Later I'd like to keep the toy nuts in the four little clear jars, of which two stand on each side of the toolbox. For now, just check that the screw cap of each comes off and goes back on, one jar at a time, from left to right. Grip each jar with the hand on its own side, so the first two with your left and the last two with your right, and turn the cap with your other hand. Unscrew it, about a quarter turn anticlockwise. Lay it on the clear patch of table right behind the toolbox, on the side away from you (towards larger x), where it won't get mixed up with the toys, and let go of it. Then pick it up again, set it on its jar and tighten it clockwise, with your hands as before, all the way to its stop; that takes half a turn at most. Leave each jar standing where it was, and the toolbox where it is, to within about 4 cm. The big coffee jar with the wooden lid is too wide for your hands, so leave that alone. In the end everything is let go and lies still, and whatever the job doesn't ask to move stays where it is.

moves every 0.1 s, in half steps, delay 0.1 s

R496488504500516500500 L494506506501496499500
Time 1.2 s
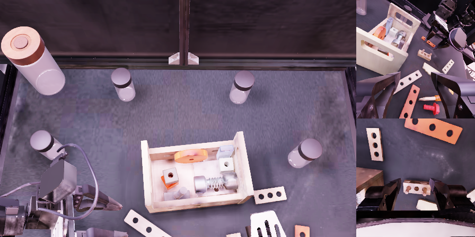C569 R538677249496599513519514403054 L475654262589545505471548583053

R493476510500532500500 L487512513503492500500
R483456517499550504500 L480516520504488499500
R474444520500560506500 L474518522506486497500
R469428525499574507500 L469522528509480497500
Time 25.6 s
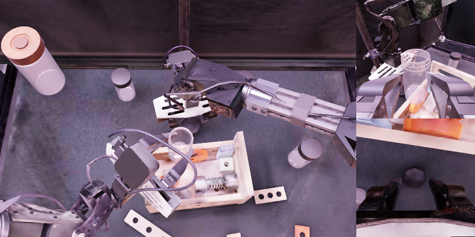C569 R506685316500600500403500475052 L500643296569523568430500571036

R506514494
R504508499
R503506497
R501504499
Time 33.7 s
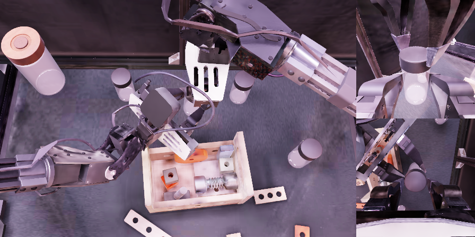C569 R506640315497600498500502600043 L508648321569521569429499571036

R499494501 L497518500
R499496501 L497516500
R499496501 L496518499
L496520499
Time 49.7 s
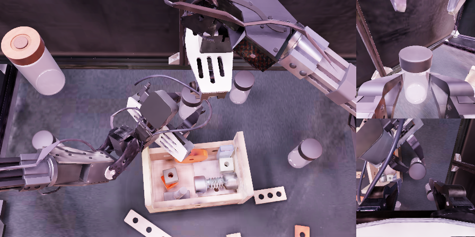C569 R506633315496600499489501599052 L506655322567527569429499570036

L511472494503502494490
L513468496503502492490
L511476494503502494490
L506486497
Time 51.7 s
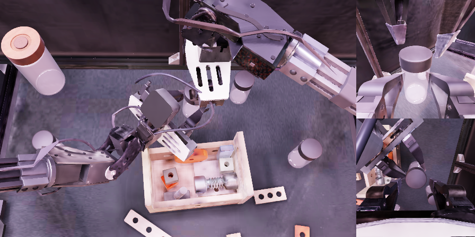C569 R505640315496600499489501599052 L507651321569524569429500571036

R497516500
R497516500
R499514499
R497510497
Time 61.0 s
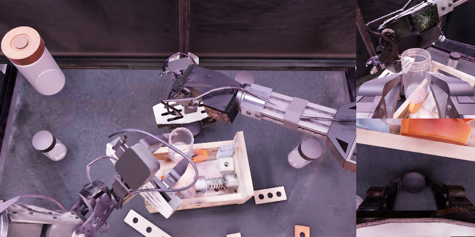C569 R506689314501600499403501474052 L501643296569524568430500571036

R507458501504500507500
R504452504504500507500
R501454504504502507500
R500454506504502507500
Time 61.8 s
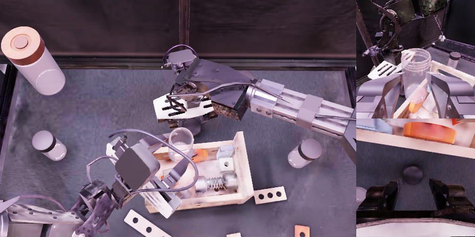C569 R505681315497600502403497474052 L501643296569524568430500571036

R507486501
R503490500
R501494499
hold
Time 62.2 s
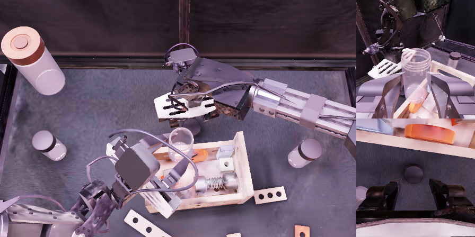C569 R505680315497600502403497475052 L501643296569524568430500571036

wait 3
R501512501499500499500
R503524500496500496500
R506536497496498493500
R507546496494498491500
R506546497496500493500
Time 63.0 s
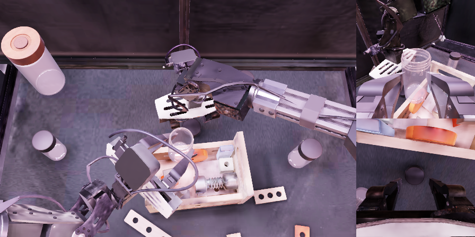C569 R506681314498600501403498475052 L501643296569524568430500571036

R507542499496500493500
R504534499497500494500
R504528499
R501522499
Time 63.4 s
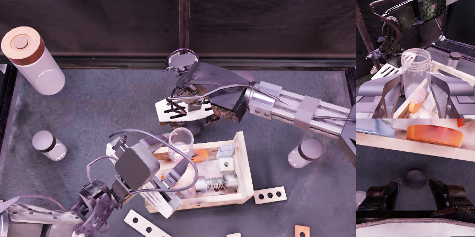C569 R507684314500600500403500475052 L501643296569524568430500571036

R503524497
R501522499
R501522499
R503516500
R500508500
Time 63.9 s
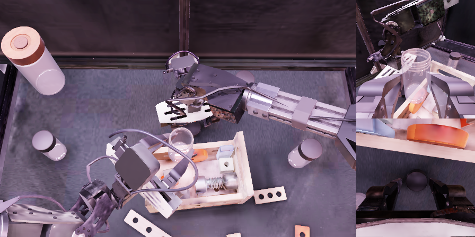C569 R507686314501600500403501475052 L501643296569524568429500571036

R499504501
hold
hold
R499498501
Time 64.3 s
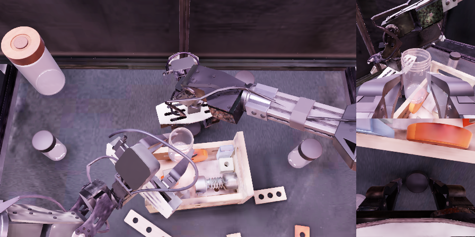C569 R507687314502600499403502475052 L501643296569524568429500571036

hold
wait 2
R499498499499500501460
R499498501500498500460
R500498500500500500460
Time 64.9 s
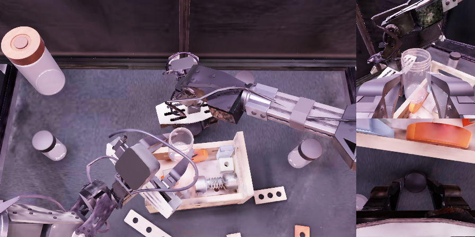C569 R507687314501600499403501475043 L501643296569524568429500571036

R501498501500500500460
R500498500500500500460
R501490501
R501480501
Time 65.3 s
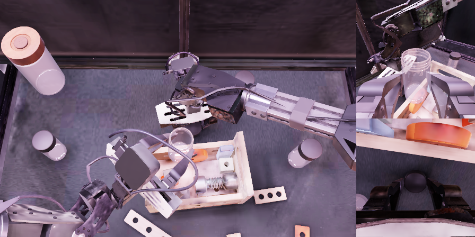C569 R507687313502600499403502475043 L501643296569524568429500571036

R503460503500504503490 L500502506
R506442506503508506490 L500504508
R513410510506512509490 L498502516503500500490
R520390509506514509490 L496504524
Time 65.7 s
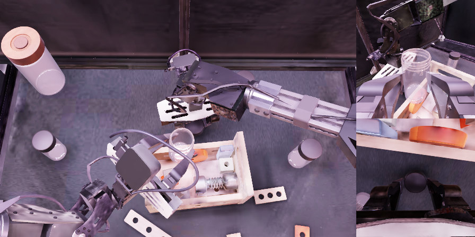C569 R508682314501600499403501477043 L501643296569524568430499571036

R534374509503516509490 L495504532501500499490
R540366509504518507490 L493506538501500499490
R538356513503518509490 L495508547
R534352514503516509490 L497510554503498500490
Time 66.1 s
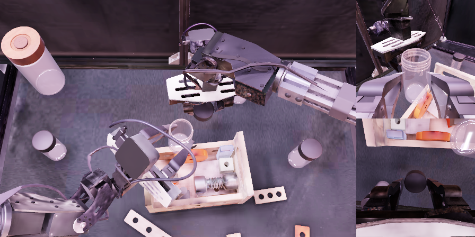C569 R513662316498600501401498486043 L500643301570522568430499572036

R518356510501512507490 L502514559
R508364506501510504490 L509518564
R496392496500506503490 L518516558499498499490
R485422487 L523518553
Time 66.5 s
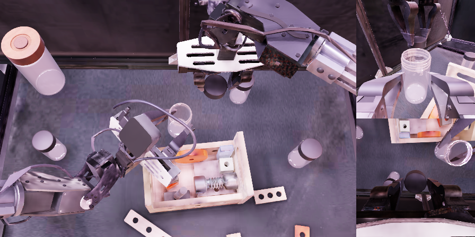C569 R516637318495600503400495493043 L501648312569523569430497571036

R470466484496502499490 L529514544
R461492477494502497490 L534508540497500497490
R456514476494500494490 L532498536
R458526480494498494490 L528490534
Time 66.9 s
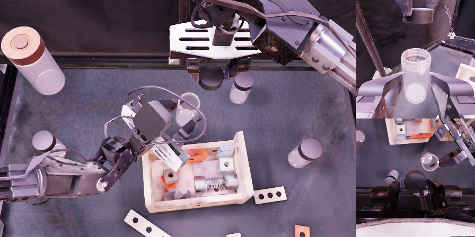C569 R511632316496600501400496496043 L505652318569525568430498571036

R470528484 L518486524
R485526490 L511486514
R490516493 L506486509
R493512490 L506484506
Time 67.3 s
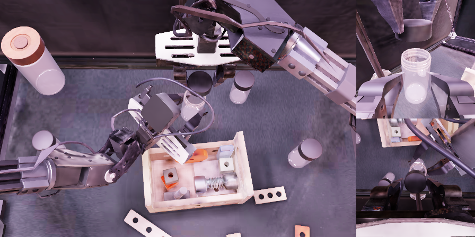C569 R508635316497600500400497495043 L507653320569525568430498571036

R497508489 L504484507
R497508489 L504484507
R497510489 L503488506
R496508490 L501492504
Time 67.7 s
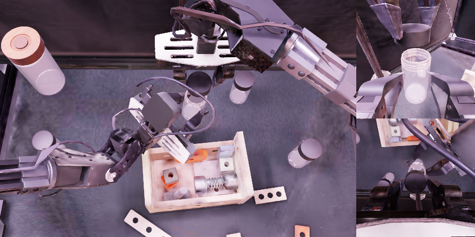C569 R508636316497600500400497495043 L507652320569524568430498571036

R497504491 L500492506
R497504491 L501494501
R499504496 L500496500
hold
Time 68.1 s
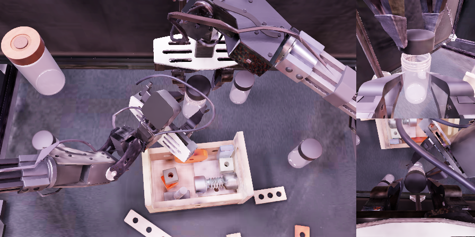C569 R507637314498600499400498495043 L507651321569524569429499571036

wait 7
R503504497500500500506
R509510494
R507514493
R507508496
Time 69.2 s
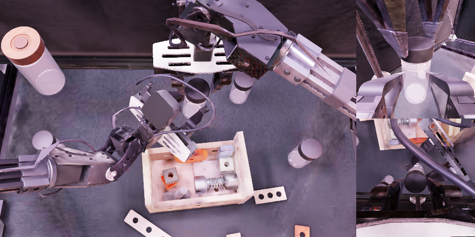C569 R507640314498600498400498495043 L508651321569524568430499571036

R506504500 L499500504
R506502500 L497500506
R503506500 L496500504
R500514503 L497502503
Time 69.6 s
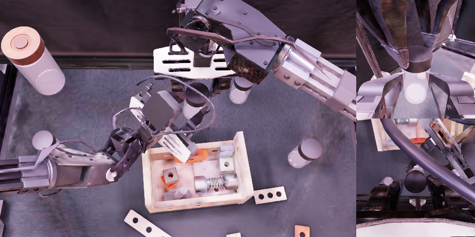C569 R507642314497600499400497495043 L508651321569524568430499571036

R500514503
R503518500
R506516500499508499500 L501494501
R503514500499516499500 L501496501
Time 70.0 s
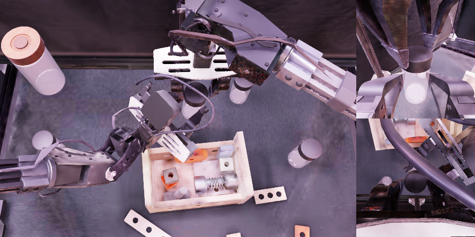C569 R507643314496600500400496496043 L507652321569525568430499571036

R504514499496530499500
R504512499496538499500 L503494500
R506512500494552497500 L503496500
R506512500494562497500 L503496500
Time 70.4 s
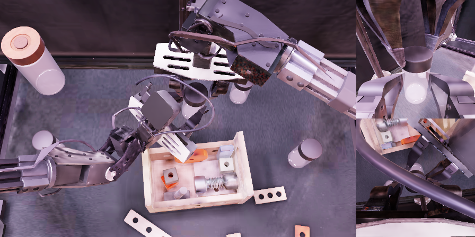C569 R506643314496600500402496520043 L507652321569525568430499571036

R506508500494576497500 L503494500
R504506499493584496500 L503496500
R504502501494590497500 L501496499
R503500500493588499500
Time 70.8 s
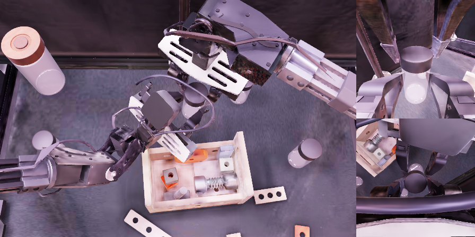C569 R506643314496600499426497567043 L507651321569524569430499571036

R501496501494588500500
R504494501494590497500
R503492500496590499500
R501492501494590500500
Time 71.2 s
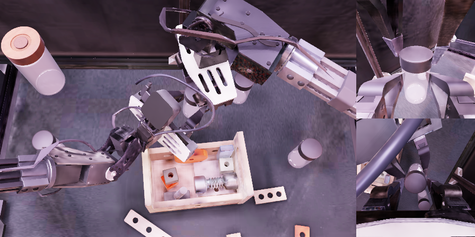C569 R505642315496600499477500597043 L508650321569523569430499571036

R501484501497554500500 L499506499
R503476500499520499500 L499508499
R503480503499506499500 L499510499
R503484503 L499516499
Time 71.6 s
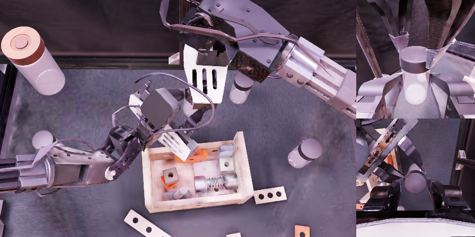C569 R505640315497600499499501600043 L508648321569522569430499571036

R501488501 L499516499
R501490501 L497518500
R501490501 L497518500
R501490501 L497516500
R500488503 L497514500
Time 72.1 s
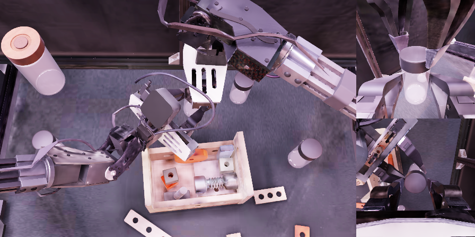C569 R505640315498600498499501600043 L508648321569522569430499571036

R501488504 L497514500
R500490503 L497512500
R500492500 L496514499
R500494503 L496514499
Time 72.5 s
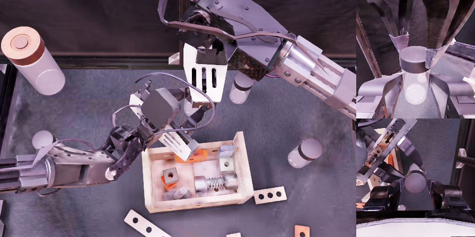C569 R505640315497600499500501600043 L508648321569521569430500571036

R499494501 L496514499
R500494500 L496514499
R499494501 L496514499
R500494500 L496516499
R500496500 L496514499
R500496500 L496516499
R500494500 L496516499
R500496500 L497516497
R500496500 L496514499
L496516499
L496516499
R500496500 L496516499
L496514499
L496516499
R500496500501500501514 L496516499
R500496500501500501510 L496516499
R503500500500500500506 L497510500
R503520500 L500492500
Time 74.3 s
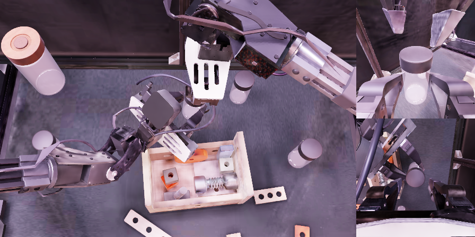C569 R505636315494600500501500600052 L507652321568525569429500571035

R501524499497498494500 L501488499
R501526499497498494500 L501492499
R500518500497504494500 L501490499
R501510501497510494500 L501490499
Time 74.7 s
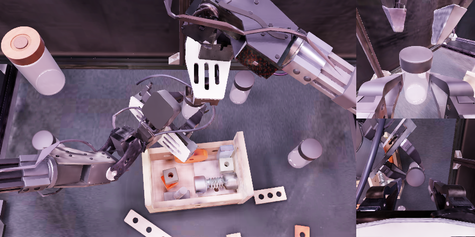C569 R505637315495600500501500600052 L507652321568525569429499571035

R500492503497514497500 L501492499
R499478501499514499500 L501492499
R500478500499508499500 L501494499
R503478500 L501494499
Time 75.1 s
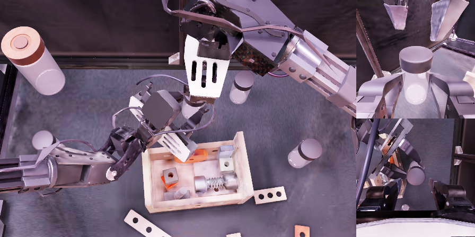C569 R505634315496600499508501600052 L507651321569524569429499571035

R501488501 L483498514499498496490
R500496503 L470500527499494496490
R497502503 L450510552497486497490
R499504504 L437516570496482499490
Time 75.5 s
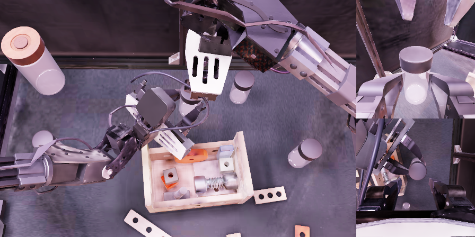C569 R505631315496600499508501600052 L503651324567523570428501569035

R499506504 L423532581496476499490
L414544584496472499490
R500504503 L406558573499472499490
L402574557500474503490
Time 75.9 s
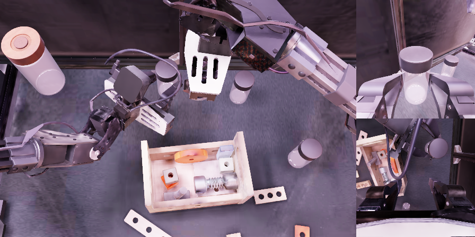C569 R505632315496600499508501600052 L489656338556522580418504557035

L405576534501480504490
L408574520501482504490
L421570510501486504490
L432566505501488504490
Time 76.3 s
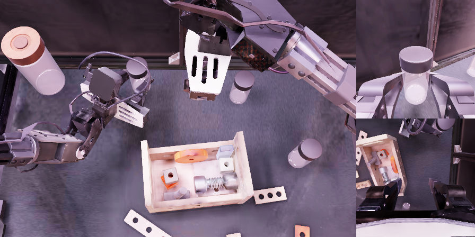C569 R505632315496600499509501600052 L473666343547521586412503547035

L446558502500490503490
L458554500500492503490
L473546501500494503490
L483542500
